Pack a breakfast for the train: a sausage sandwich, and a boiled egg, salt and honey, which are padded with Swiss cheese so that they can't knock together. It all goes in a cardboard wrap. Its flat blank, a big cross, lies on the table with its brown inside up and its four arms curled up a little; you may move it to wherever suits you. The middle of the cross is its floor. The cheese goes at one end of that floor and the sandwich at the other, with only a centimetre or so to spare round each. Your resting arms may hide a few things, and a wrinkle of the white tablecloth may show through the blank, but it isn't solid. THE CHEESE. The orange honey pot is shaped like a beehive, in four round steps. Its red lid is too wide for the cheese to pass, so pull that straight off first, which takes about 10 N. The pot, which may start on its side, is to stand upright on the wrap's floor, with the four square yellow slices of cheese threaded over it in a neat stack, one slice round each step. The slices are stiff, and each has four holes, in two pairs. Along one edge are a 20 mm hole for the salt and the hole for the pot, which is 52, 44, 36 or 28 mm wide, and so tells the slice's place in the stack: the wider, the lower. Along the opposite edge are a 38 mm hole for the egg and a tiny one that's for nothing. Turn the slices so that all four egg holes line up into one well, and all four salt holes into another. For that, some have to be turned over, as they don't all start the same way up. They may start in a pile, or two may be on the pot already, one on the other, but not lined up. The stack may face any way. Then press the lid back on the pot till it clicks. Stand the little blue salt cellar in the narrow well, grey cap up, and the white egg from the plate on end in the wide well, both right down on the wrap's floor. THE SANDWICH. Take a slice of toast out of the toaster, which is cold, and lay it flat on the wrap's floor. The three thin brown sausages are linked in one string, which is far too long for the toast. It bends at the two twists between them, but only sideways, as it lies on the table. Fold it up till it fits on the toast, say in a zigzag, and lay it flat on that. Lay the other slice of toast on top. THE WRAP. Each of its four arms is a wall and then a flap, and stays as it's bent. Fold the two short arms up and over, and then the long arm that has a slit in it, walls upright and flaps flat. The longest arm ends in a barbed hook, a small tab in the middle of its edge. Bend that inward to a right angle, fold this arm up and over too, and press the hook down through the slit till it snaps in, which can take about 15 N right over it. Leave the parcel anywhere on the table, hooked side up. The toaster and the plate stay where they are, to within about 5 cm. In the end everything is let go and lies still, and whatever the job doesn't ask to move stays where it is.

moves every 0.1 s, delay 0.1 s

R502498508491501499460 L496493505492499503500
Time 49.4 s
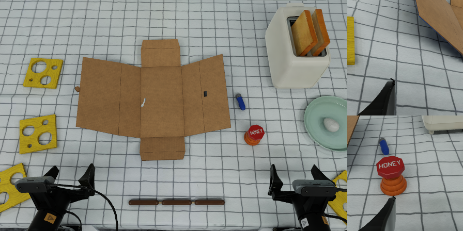C567 R571690296497540592600504501100 L431691295514543589596472499100

R504495516483503497460 L491486509484497507500
R508484535485504496460 L488479512484497508500
R512474551491506496462 L486478513487497509500
R516468568501506496474 L481471518487498512500
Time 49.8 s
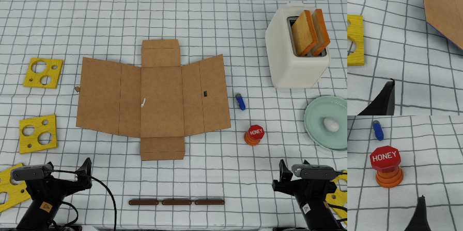C567 R573691302500557582600503498046 L429686297509556582597477505100

R518464579508506497490 L475462524486498515500
R519461585514503498500 L474458525488500515500
R519460586518501500500 L476462523490501514500
R518460585521497502500 L485478514493501510500
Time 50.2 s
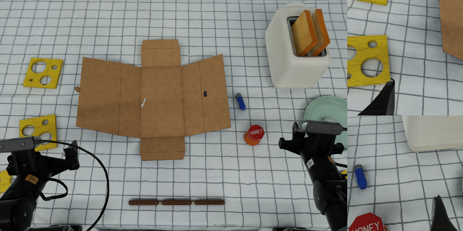C567 R580680329508551586600500491028 L420672306496567574599494510100

R516460584522494503500 L493491506496501505500
R513463580522490503500 L497500501498500502500
R513462576522490504500
R508473561517491503500
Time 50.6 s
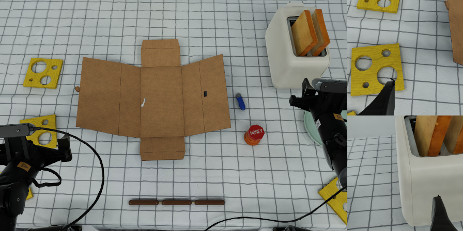C567 R586670355500532595600505498028 L419670307494569572600499510100

R503483549512493502500
R501492528507496501500
R501495514504498500500
R500495505
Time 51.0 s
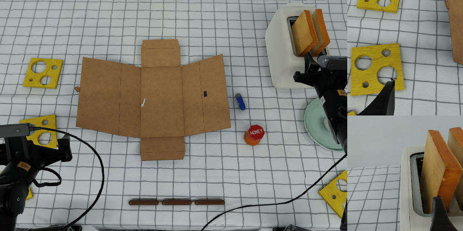C567 R586667367495524597600508504028 L419670307494569572600499510100

R501495504
R501495503
R501495503
R501495503
R501495503
R501495503
R501496502
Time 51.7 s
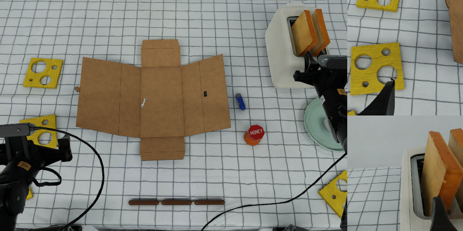C567 R586667367494524597600507504028 L419670307494570571600499510100

R501497502
R501497502
R501497502
R500497502
R500497502
R500498501
R500498501
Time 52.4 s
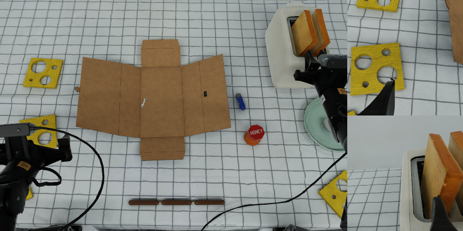C567 R586667368494523597600507504028 L419670307494570572600499510100

R501498501
R501498501
R500498501
R500498501
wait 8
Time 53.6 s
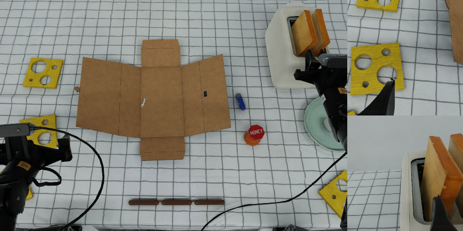C567 R587666368494522597600507504028 L419670307494570572600499510100

hold
R500501508500500504500
R499501516501499508500
R499502520501499508500
R497502519501499506500
R496502518
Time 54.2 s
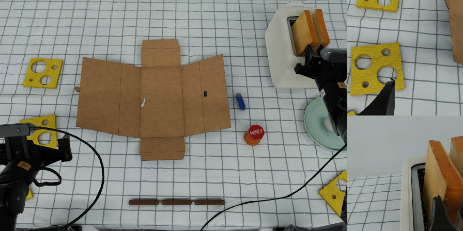C567 R587666373493521598599513505028 L419670307494570572600499510100

R496502517
R496503517
R497503517
R498503511
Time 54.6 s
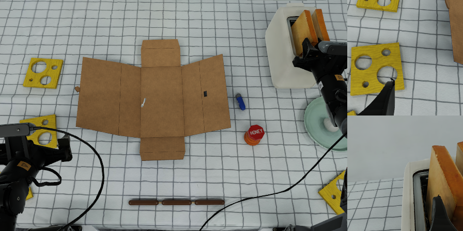C567 R587667378491520598599514506028 L419670307494570572600499510100

R499503506
R500503501
R500503500
R500503500
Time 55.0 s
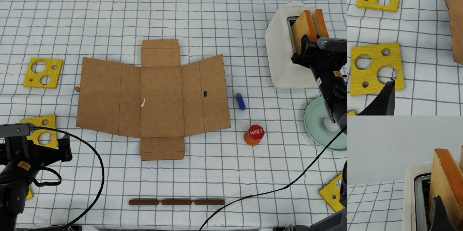C567 R586667381491519598599514506028 L419670307494570572600499510100

R500503500
R500503500
R500502500
R500502500
R500502500
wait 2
R499501500499501500472
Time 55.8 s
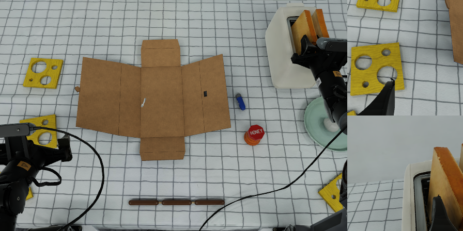C567 R586668381492520598599514506028 L419670307494570572600499510100

R499501500499501500472
R500500500500501500486
R500500499500500500487
R500499499500500500487
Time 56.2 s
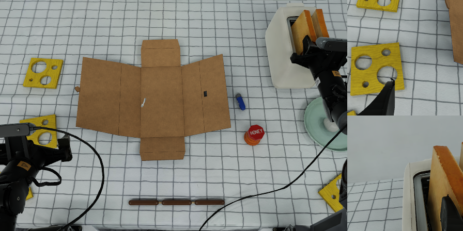C567 R586668381492521598599515505013 L419670307494570572600499510100

R500500499500500500488
R500485499
R500469498
R499453498
R498441497
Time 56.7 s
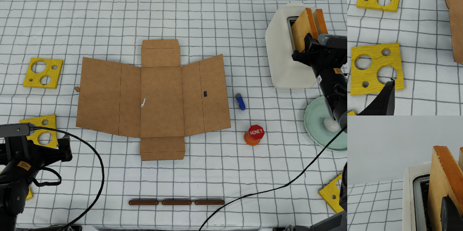C567 R587664381493522597599515504013 L419670307494570572600499510100

R498442497
R499447496
R499467496
R500483497
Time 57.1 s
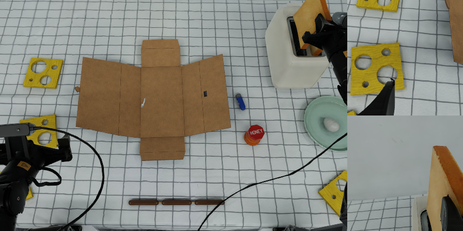C567 R586646381492520598599515505013 L419670307494570572600499510100

R500494498
R501496498
R501496498
R500496498
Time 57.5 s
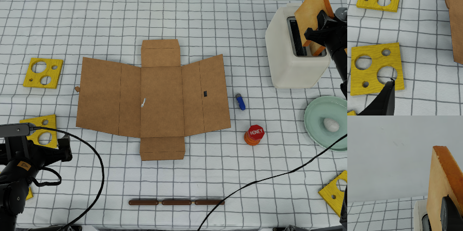C567 R586645381492521597599515505013 L419670307494570571600499510100

R500496498
R500496498
R501496498
R501496498
R500496498
R500496498
R500496498
R487503496499499507490
R474510494498498515490
R453522490496497527490
R438529488495497536490
R429533487493498540490
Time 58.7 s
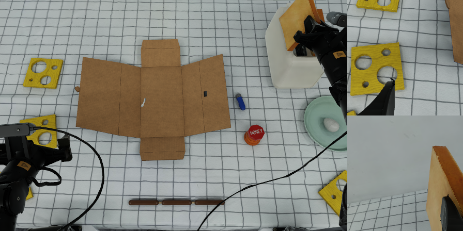C567 R576650380487523596594533505013 L419670307494570571600499510100

R425532486492499540490
R425532486491501539490
R425535487489502537490
R426538488487504534490
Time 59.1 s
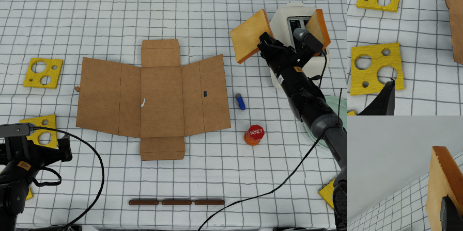C567 R547663375475525593567574498013 L419670307494570571600499510100

R427538488486505531490
R428538488485507529490
R429537488485509527490
R429535489485511526490
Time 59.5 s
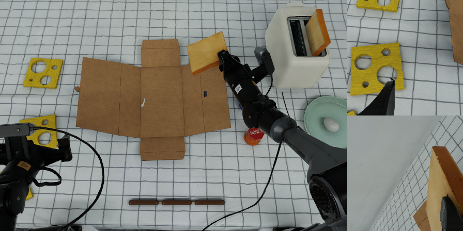C567 R525676371471533590542589481013 L419670307494570571600499510100

R429534490485513525490
R435531491486513523490
R442529492486513520490
R464528496491510513490
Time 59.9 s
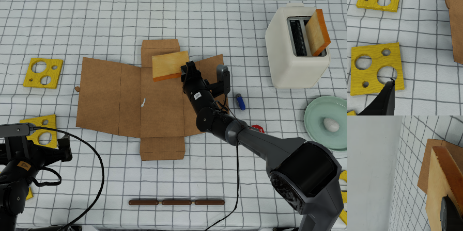C567 R497690366471542586510591459013 L419670307494570571600499510100

R482528499496507507490
R497518502500504502490
R502506503502503501490
R501497503
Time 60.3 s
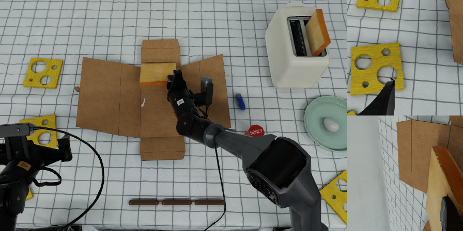C567 R493699365474546585502588453013 L419670307494570571600499510100

R501494503
R501495503
R501495502
R501495502
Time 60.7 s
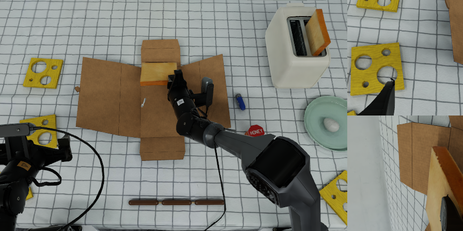C567 R493699366475545586501589454013 L419670307494570571600499510100

R501496502
R501497502
R501497501
R501497501
R501497501
R501497501
R501497501
R501497501
R501497501
R501498501
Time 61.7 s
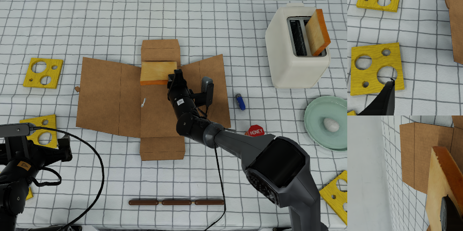C567 R493698366475544586501589455013 L419670307494570571600499510100

hold
hold
hold
hold
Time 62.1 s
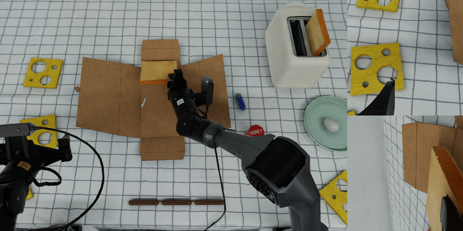C567 R493698366475543587502590456013 L419670307494570571600499510100

R502508500499500500490
R503516500497501499490
R502520500
R502522500
R502514500
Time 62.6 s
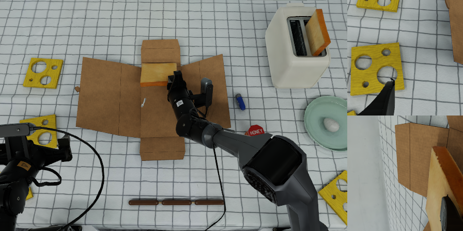C567 R493701366475545586502589454013 L419670307494570571600499510100

R502507500
R502503500
R502503500
R502503500
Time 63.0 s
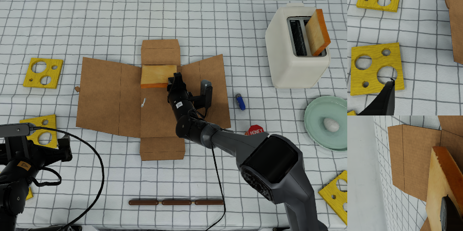C567 R493703366475545586502589454013 L419670307494570571600499510100

R502503500
R502503500
R502503500
R502503500
R502503500
R502503500
R502502500
R502501500
R502501500
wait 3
R501500500500500500540
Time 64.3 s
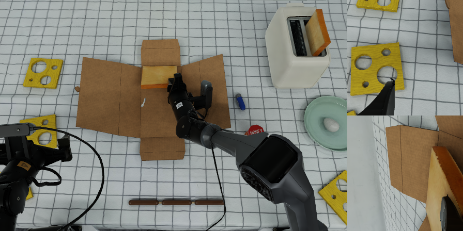C567 R493704366475546586502589454013 L419670307494570571600499510100

R501500500500500500540
R501500500500500500540
R501500500500500500540
R501500500500500500527
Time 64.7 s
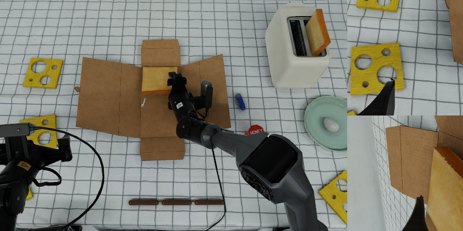C567 R493704366476546586502589454071 L419670307494570571600499510100

R500500500500500500513
hold
hold
hold
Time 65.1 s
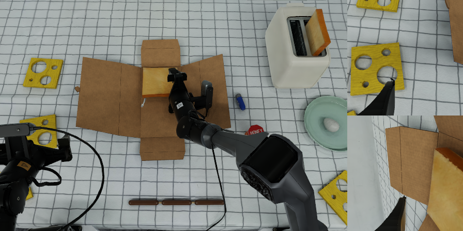C567 R493704366476545586502589454083 L419670307494570571600499510100

hold
R501499492
R502499484
R502498478
R500495475
R499483480
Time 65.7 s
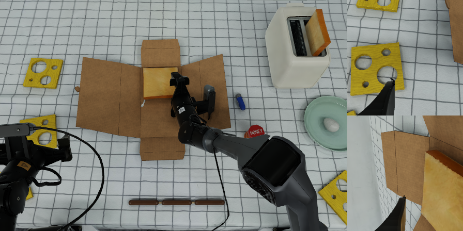C567 R495705362477546586503588453084 L419670307494570571600499510100

R499471486
R503468480495497505500
R507473469489494507500
R514490445478490512500
